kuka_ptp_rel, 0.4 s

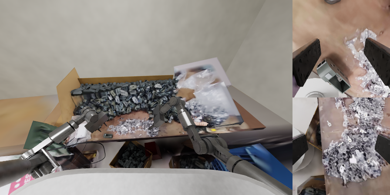R joints 148 -101 -89 -35 22 88 -80, 586 -31 126, 2 49 -87, 100 -2 1, 94. L joints -115 -72 132 -88 -22 85 -91, 580 395 64, 22 -1 -97, 77 -62 18, 58. Torso joints 286. Base. Camera 58 1 858, 77 0 -64, 1 -100 1

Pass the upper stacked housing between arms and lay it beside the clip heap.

L: PTP_REL {A1 1.96, A2 5.70, A3 -0.07, A4 -1.61, A5 0.90, A6 -9.38, A7 22.60}
